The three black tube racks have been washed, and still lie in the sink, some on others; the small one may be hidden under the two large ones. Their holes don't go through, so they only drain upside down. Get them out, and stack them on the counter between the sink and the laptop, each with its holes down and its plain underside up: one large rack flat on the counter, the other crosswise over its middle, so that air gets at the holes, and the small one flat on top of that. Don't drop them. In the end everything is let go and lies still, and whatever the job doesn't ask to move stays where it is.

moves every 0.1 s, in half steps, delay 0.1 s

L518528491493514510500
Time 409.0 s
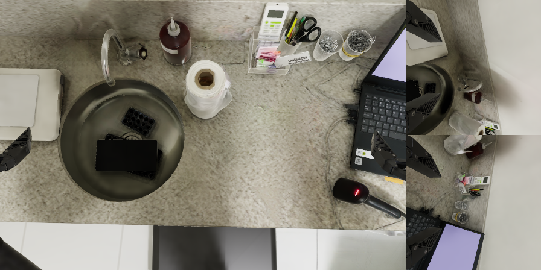C580 R598669286480556580597499525103e586661164 L405668290531557576592502461104e439665187

L538554481484528522500
L556582471477538530500e448476431
L562594466474546535500e431466425
L565606456469548538500
L564604459470548537500
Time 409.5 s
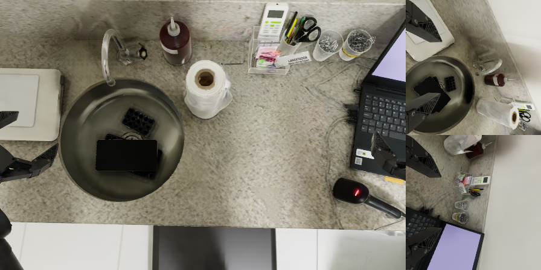C580 R598669286480556580597499525103e586661164 L416684285535575556574514435104e430661177

L568604464472548536500e436466485
L563608467473548538500e434466505
L557620469472548536500
L555626476474546535500
L547628490477542532500
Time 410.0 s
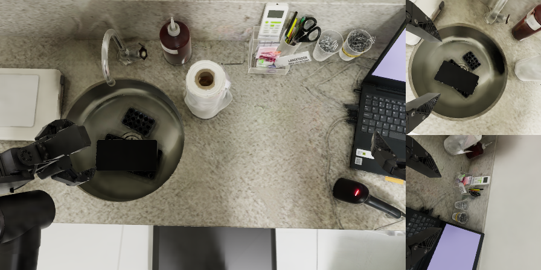C580 R598669286480556580597499525103e586661164 L431713277522595522535514407104e417655177

L542628499480538527500
L531614504484530522500
L526602505484526519500
L523576508489520516500
L522556509493516510500
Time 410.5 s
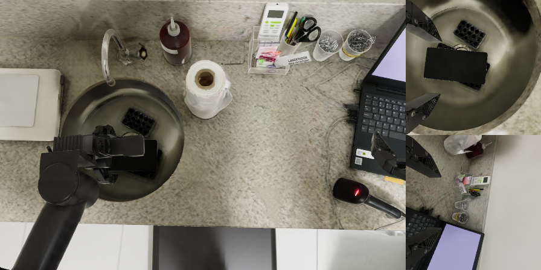C580 R598669286480556580597499525103e586661164 L439743275503600502505502400104e418657192

L513528508498508504500
L505508504
hold
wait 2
L503526508500502500500
L506554511500504500500
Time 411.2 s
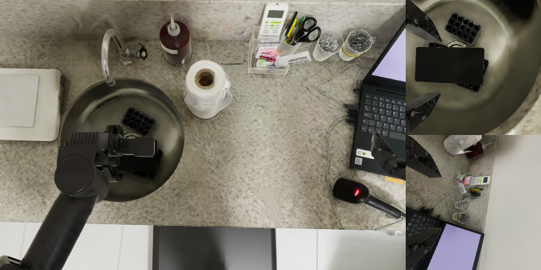C580 R598669286480556580597499525103e586661164 L441749276500600500500500400104e421659197

L508554507
L505542504
L504530502
L504522499
L503512500
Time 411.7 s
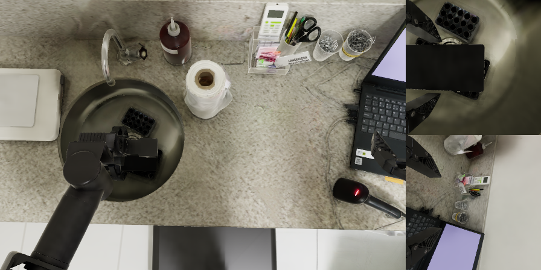C580 R598669286480556580597499525103e586661164 L441760277500600500499500400104e425660200

L503504500
hold
hold
hold
L503500500500502500460
L503500500500502500460
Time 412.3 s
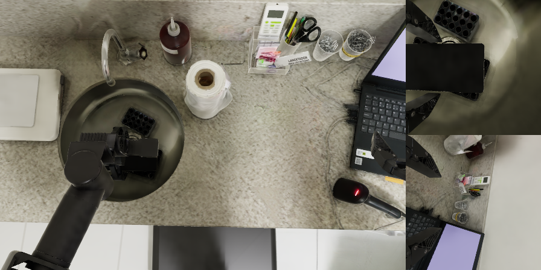C580 R598669286480556580597499525103e586661164 L442761277500600500498500400101e425660201

L500500500500500500460
L499500498500500500460
L499500498500500500460
L500500500500500500460
hold
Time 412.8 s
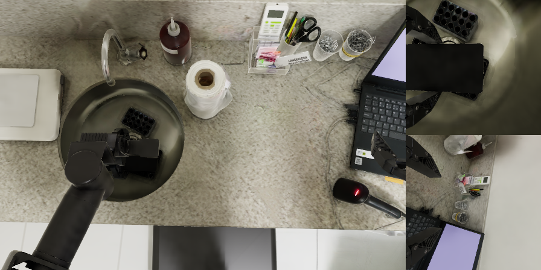C580 R598669286480556580597499525103e586661164 L442761277500600500498500400095e424660200

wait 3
L498476501
L498452501
L497420502501504502490
L497400500501508502490
L518388497501512502490
L537384490501516502490
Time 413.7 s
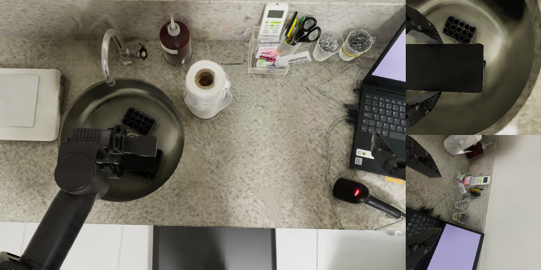C580 R598669286480556580597499525103e586661164 L443743277500600499494499400095e420658198

L556386485502518499490
L562392483502518499490
L580404483502520499490
L592412486502522499490e498494541
L613436490502526499490e501490567
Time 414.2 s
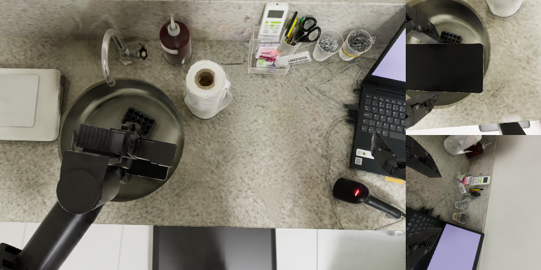C580 R598669286480556580597499525103e586661164 L459716272500600499478499402095e418656199

L619458495503528500490
L626484498503528500490
L625498503504528502490
L631506504503528500490
L632508503502528499490
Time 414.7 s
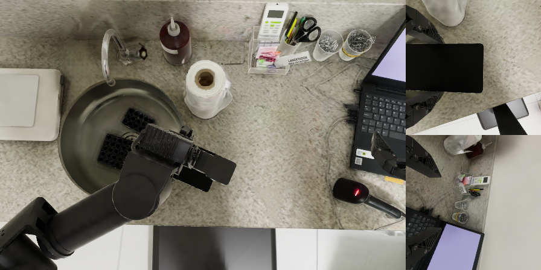C580 R598669286480556580597499525103e586661164 L490712269499600499457499410095e425655218

L633510500502526499490
L636510498500526500490e593498560
L636514501499526498490e594488562
L630516510503526500490
L600536523503522500490
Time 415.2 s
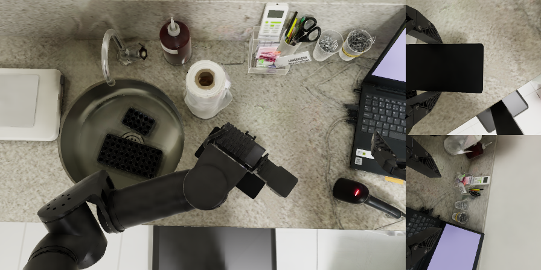C580 R598669286480556580597499525103e586661164 L522716269500600499437499422095e446656231

L572554533502518499490e562478536
L536552535500510500490e538476534
L519538536502508503490
L510520520
L505504506
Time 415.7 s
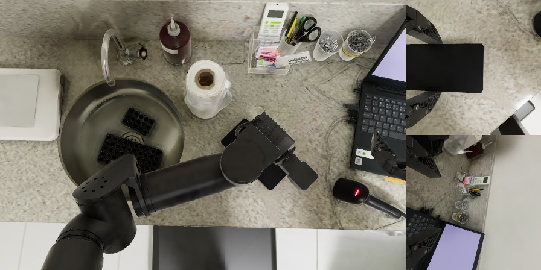C580 R598669286480556580597499525103e586661164 L536728275500600500428499431095e460652238

L503498500
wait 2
L503502500
L503506500
L503508500500500497490
L503508498
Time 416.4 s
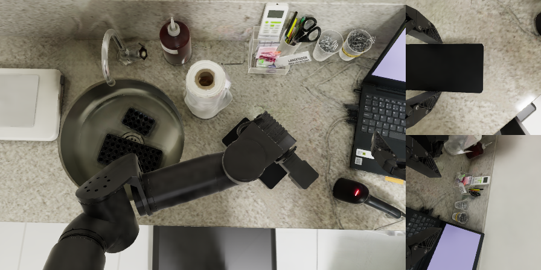C580 R598669286480556580597499525103e586661164 L537729276500600500428500431095e461652238

L500508497e497490512
L500508500e496488515
L493506508
L494508505
L496508501
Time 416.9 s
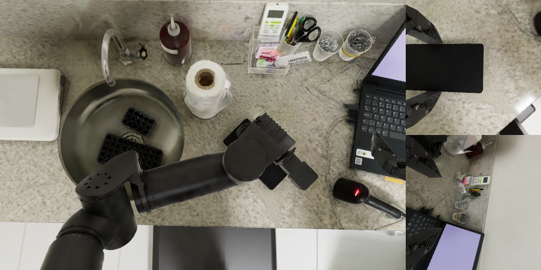C580 R598669286480556580597499525103e586661164 L537730276501600500428501431095e461651239

L497508500
L499510498
L500510497e502492509
L500506497e500490510
L496504505
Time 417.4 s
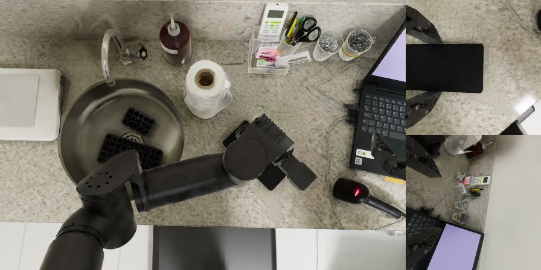C580 R598669286480556580597499525103e586661164 L537733275501600500428500431095e461650240

L498506504
L498510501
L500506500
L500500500
hold
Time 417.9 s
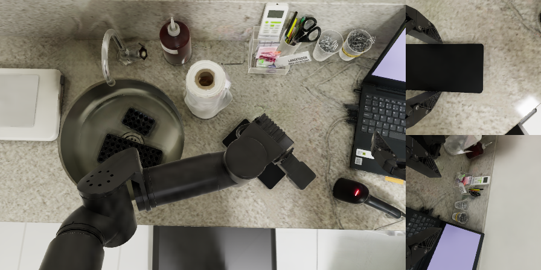C580 R598669286480556580597499525103e586661164 L537733276501600500428501431095e461650240

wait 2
L500500500500500500514
L500498500500500500510
L500478500500500500508
L500458500500500500505
L489426506
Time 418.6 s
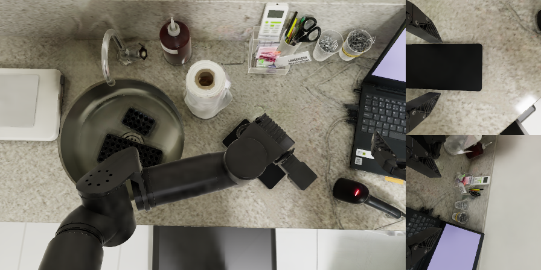C580 R598669286480556580597499525103e586661164 L537731275501600499428500431103e459649241

L478402504502496499500
L430416507502488499500
L388440504503482500500e388474511
L358462501501478502500e372470499
L356466501501480502500
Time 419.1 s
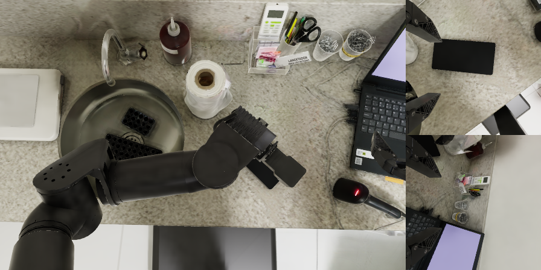C580 R598669286480556580597499525103e586661164 L521712275501600500435501424103e443645243

L353474501500478503500
L355478497500478503500
L355502497500478500500e384458449
L356522501500478500500e393456441
L358550504501480504500
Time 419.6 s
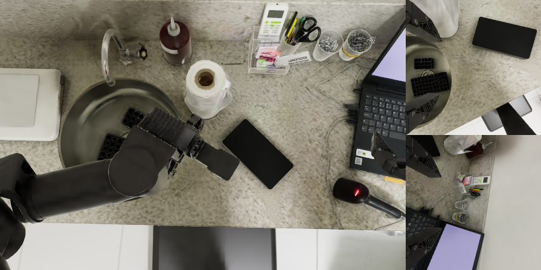C580 R598669286480556580597499525103e586661164 L482709275502600500451501413103e413637233

L372574503500484503500
L387598500497486502500
L396608505498488504500
L404614502497488502500
L407616503497488502500
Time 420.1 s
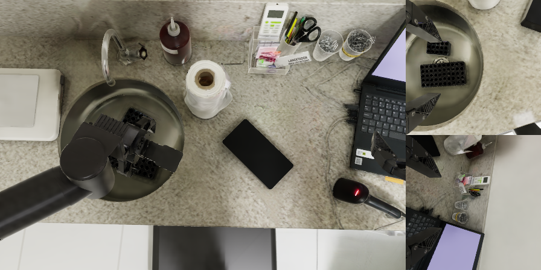C580 R598669286480556580597499525103e586661164 L459730278501600501460502408103e401633222

L414604502498490504500
L428592501497492502500e515528486
L447570500498494501500e516526491
L460554500498494501500
L482528499
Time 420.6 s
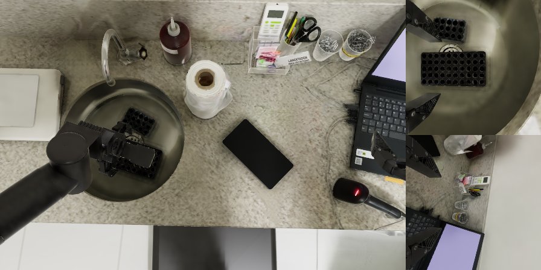C580 R598669286480556580597499525103e586661164 L440752279500600500466500406103e403638219

L494510499
hold
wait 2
L503528498
L503554498
L504556495
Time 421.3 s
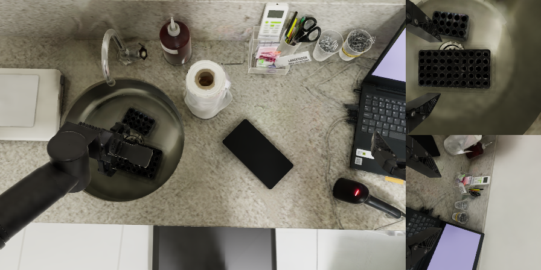C580 R598669286480556580597499525103e586661164 L439759279500600500467500406103e406640220

L502544496
L502530499
L502524499
L500512500
hold
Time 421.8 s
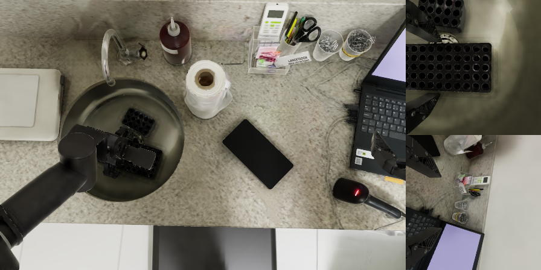C580 R598669286480556580597499525103e586661164 L439767279500600499467500406103e411644221

hold
hold
L498500501502500499460
L498500501502500499460
L497500500500500500460
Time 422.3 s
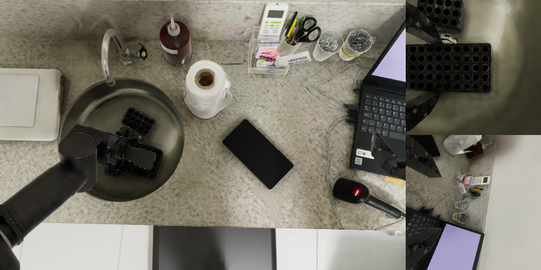C580 R598669286480556580597499525103e586661164 L440767279500600500467500406097e411644221

L499500498500500500460
L500500500500500500460
L502500499500500500460
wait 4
R473504490508488501500 L500474500
R444510479515474504500 L500448500
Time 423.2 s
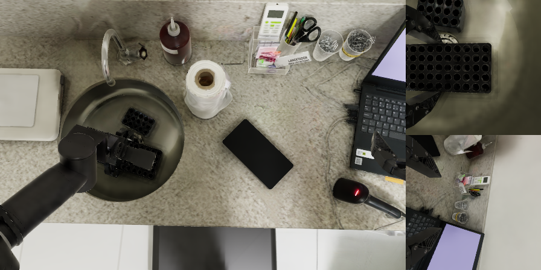C580 R597668286478554581596498527103e586660162 L440766278500600500467500406095e410643221

R428526461516468505500e479462413 L501414504503500490490
R420528457521464504500e498452411 L501390504503502480490
R418536451520460503500 L508374501504504472490
R411536452518458504500 L523368498505504464490
R409532456519460506500e537472472 L535366494507504460490
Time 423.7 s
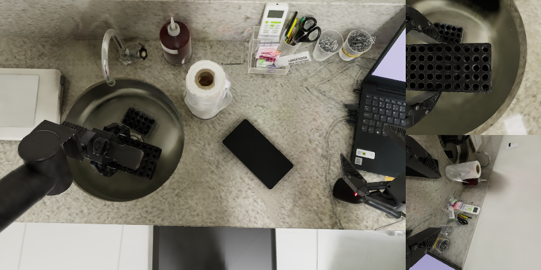C580 R576671278449536578582492557103e582653147 L444741278518598501466507406095e396631215

R409528459522460506500e556476488 L535368494506504461490e456434458
R408532454521456504500 L552378489505506456490e469450466
R408530457521456504500 L568388484506506451490
R409524466524458505500e544512539 L588408477506506445490
R408520467524458505500e548514551 L599420478507506442490
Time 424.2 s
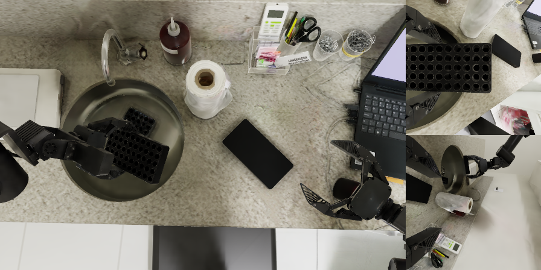C580 R552676267421518559555479581103e590651147 L461709275559581503468527409095e388618207

R407520463522458503500 L611440471504508439490
R408516467524458505500 L622450473506508438490
R410506477526458505500 L630456470503506438490
R413496488526458505500e508534594 L633454470503506435490
R423486498522462503500e510526593 L621458474503506440490e584614499
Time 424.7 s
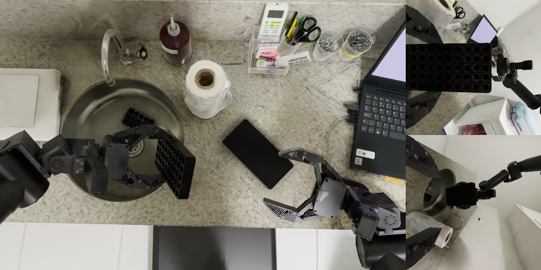C580 R529679258404504527523461589103e595658163 L491692268593537501482546413095e394631207

R433482501521466502500 L609464478502506449490e594606499
R450480503518474504500 L583468487502502459490
R462482506512480503500 L564476492502502469490
R479492506506490501500 L533488498500500483490
R492494503 L513494500500500493490
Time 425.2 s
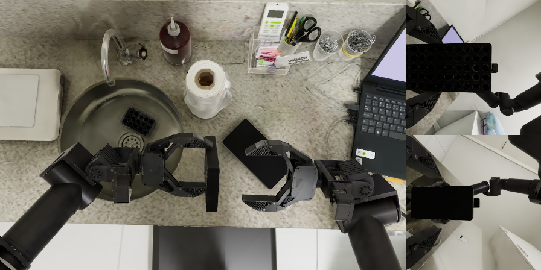C580 R515676258400500503502448585103e594662180 L513685263600501497497552415095e412651208

L501496502
L501496502
L501496502
L501496502
hold
hold
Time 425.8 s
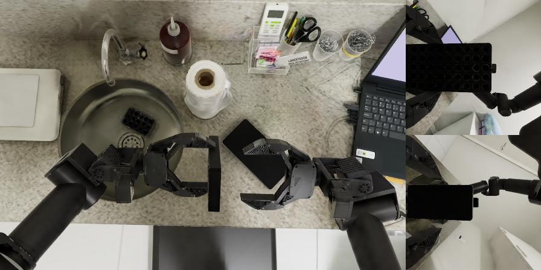C580 R515675258400500503502448585103e594663181 L513684263600500497498552415095e414652209

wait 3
R468502501
R438502501496500501500
R437496500
R451496502e497502512
R465498504e510498517
R474502499
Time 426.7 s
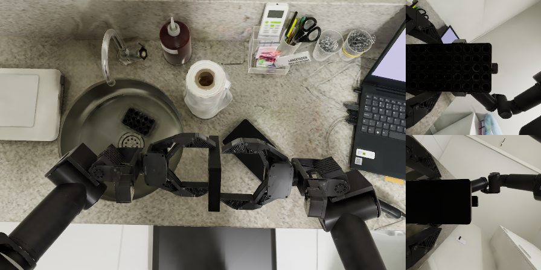C580 R503675258400499504503450587103e590664182 L513684263600500497498552415095e414652209

R487502500
R496498501
hold
hold
hold
R498500501500500500460
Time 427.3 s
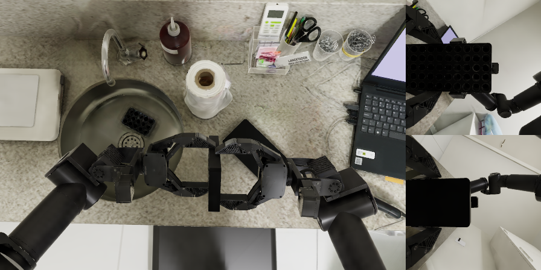C580 R500676258400500503503450587103e590664183 L513684263600500497498552415095e414652209

R498500501500500500460
R498500501500500500460
R500502500500500500460
R500502500500500500460
R500502500500500500460
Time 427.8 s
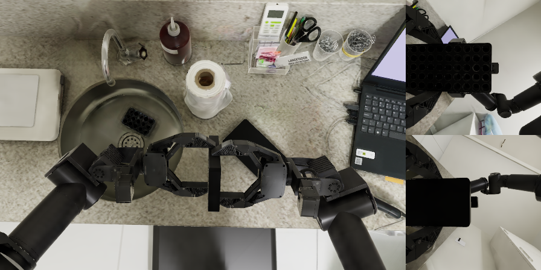C580 R500675258400500503503450587094e590664183 L513684263600500497498552415095e414652209

hold
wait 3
R501500502 L500500500500500500514
R503500500 L499500498500500500510
R520500500 L480500500500500500508
R537498500e538488504 L458502501500500500505
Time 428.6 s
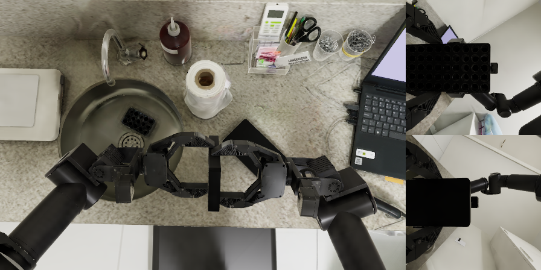C580 R501676258400500503502450587094e591663183 L513684263600499497498552415100e413651209

R554510505502498486490e556480505 L432520513500498517500
R559522505504494469490 L419532526500498533500
R552524513508494457490 L416538538503496550500
R543530518507494450490 L425544547504496562500
R537526520507492447490 L426540548505496564500
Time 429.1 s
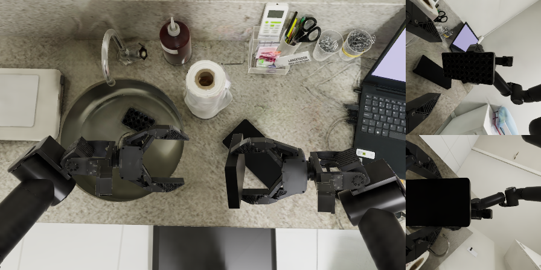C580 R513682260403525499487450586094e603659185 L497691268597526499486550414103e402641209

R536526518509492446490 L426540548504498562500e458440501
R533524518510492447490 L426540545504498562500e474456505
R532526516507492447490 L430538550504496562500
R533526518507492447490 L432544549504496562500
R530524517509490448490 L434550552504496562500
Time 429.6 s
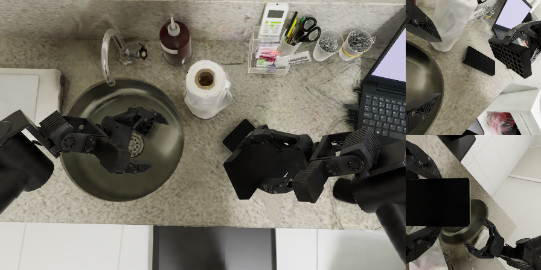C580 R524693264429570497457461581094e611654193 L478705280566575502463535414103e394629211

R529526518507490450490 L438570551503498560500
R529526518506490448490 L448582554503498558500
R523538518507490447490 L453600550501496552500
R518548517509490448490e483490570 L460606547502498546500
R507566512505492456490e481490564 L464602539501498542500e574556539
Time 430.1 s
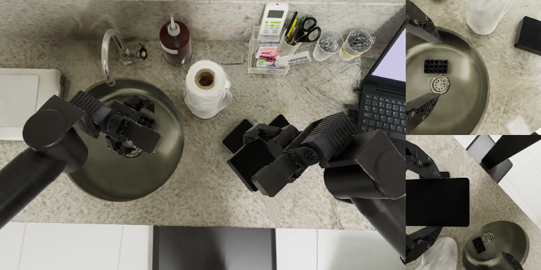C580 R534704269472596498437483576094e608654207 L460727292517598506451513414103e403636221

R505578514504492462490 L471590534500496537500e576550535
R499568508501494472490 L480572523499496528500
R495552504500496480490 L485554516498498521500
R497526502500498490490e490496520 L490526513500498510500
R499506498e505492514 L496506505
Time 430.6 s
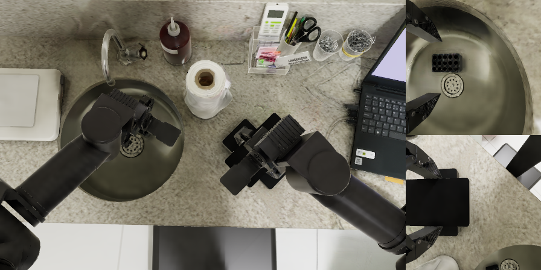C580 R535720272500600500431500573094e601654217 L454746299490599506451500413103e418646229

R502498503 L495500504
L497500502
L497500502
L497500502
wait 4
R499506498 L501518504500500500476
R498512497 L504536509500500500476
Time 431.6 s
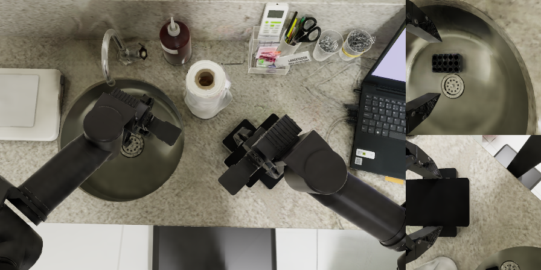C580 R535720272500600500431500572094e602653218 L453748300489599506451501413100e421646230

R498518494498500501490 L509552508498500501480
R498522494e508492507 L511558512498502501491
R498520494e508490511 L506552508
R506514501 L501540504
R503510500 L498530501
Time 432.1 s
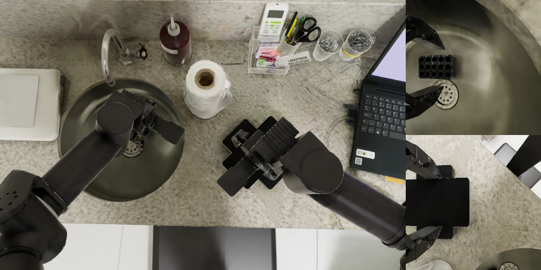C580 R534724271499600500431500572094e602652219 L454759302489599506451500413080e429649233

R503508500 L500522500
R502504499 L500512500
Re506494505
Re506494505
hold
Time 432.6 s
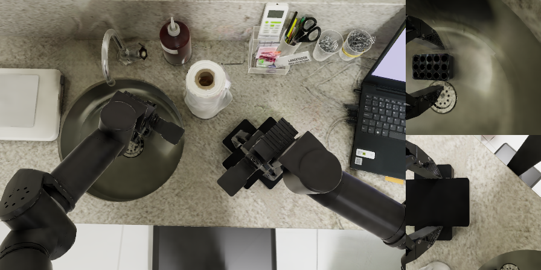C580 R534725271499600499431500573094e603652220 L454763303489599506451500413080e432649235

hold
hold
R500504500 L500500500500500500460
R500508500 L500500500500500500460
R500512497 L500500500500500500460
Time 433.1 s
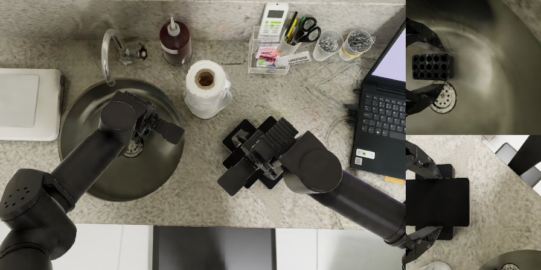C580 R534726272499600500431500572094e603651220 L454763303489599506451500413065e432649235

R500508497 L499500498500500500460
R500508497e507492510 L499500498500500500460
R500510500e507490512 L499500498500500500460
R505510504
R504506502
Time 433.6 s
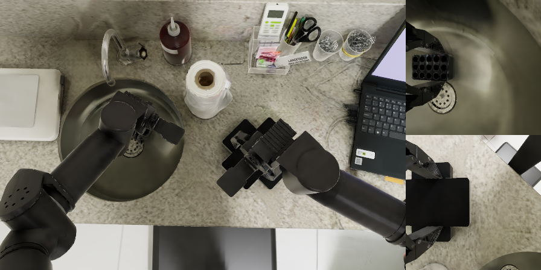C580 R534728271499600500431500572094e603651221 L454763302489599506451500413058e432649235

R503506500
R503508500
R502510499
R502508499
R500510497e504492509
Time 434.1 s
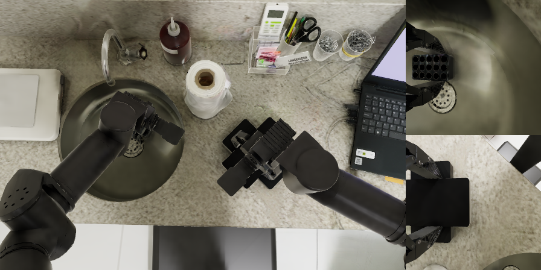C580 R534729272499600500431499572094e603651222 L454763302489599506451500413058e432649235

R500500500
R500500500
hold
hold
hold
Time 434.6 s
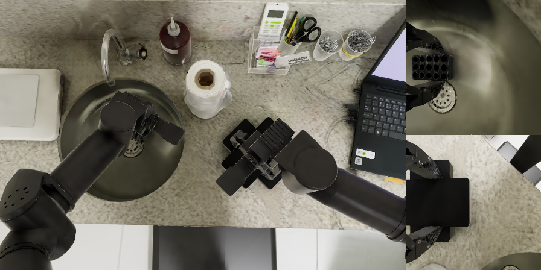C580 R533729272499600500431500572094e603650223 L454763302489599506451500413058e431649234

hold
R500500500501500502514 L500474500
R502500499501500502510 L500448500
R502480499500500500508 L489418486501500492490
R499460498500500500505 L482400466501502482490
R498430501501502514500 L487390450502502473490
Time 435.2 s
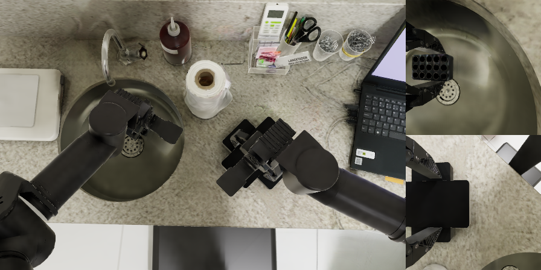C580 R534725271500600499431500572102e607648222 L454748299496600506450503413058e419645228

R499412498500502527500 L507384437502502466490
R505426496501504544500e584458462 L525384434503502460490
R503444488499504558500e594452439 L532384436503504460490e423446425
R518452487499506558500 L543388435502504456490e437446433
R516454485499508558500 L555394433503504450490
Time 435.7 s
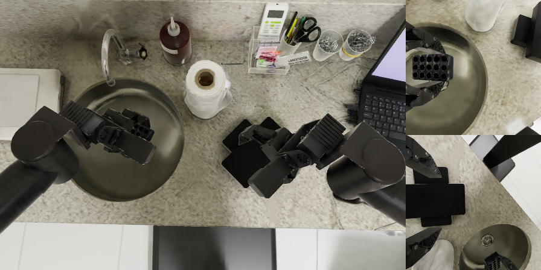C580 R531708269462592498437475574102e620641215 L462720286529595508453521415058e397633213

R518458484497508560500 L563406435502504449490
R518462484497506560500 L573412437502504443490
R518462484496506558500 L581424441501506439490
R515462484495506559500 L582436443500506440490
R502464486495506559500 L589440448500504437490
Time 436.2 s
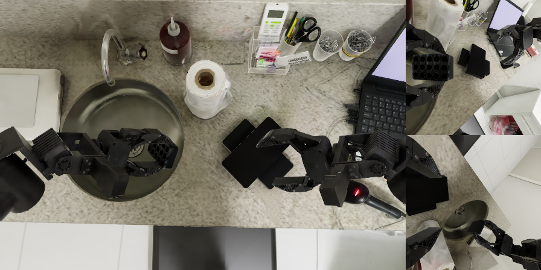C580 R532694265417556499464447577102e630634203 L483694271575566508467547418058e389623202

R486464488496506561500 L596438451501504434490e536574471
R458468494495506556500 L588446457498502441490e547584472
R439478499494506549500 L579448465499500446490
R437480500496504538500 L561458474502500459490
R450482503499502528500 L547470480500502470490
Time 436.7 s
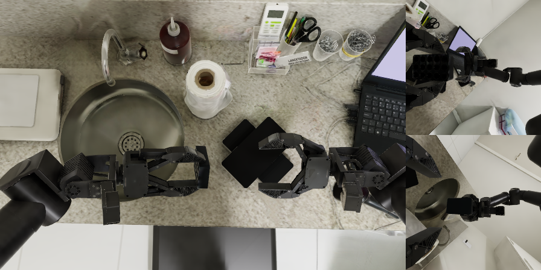C580 R524685262400509502496440580102e618647203 L504679260598520505492559420058e397638197

R475488504501502514500 L524484489500502483490
R492496503e485512496 L510494500498500494490
Re494506495
hold
hold
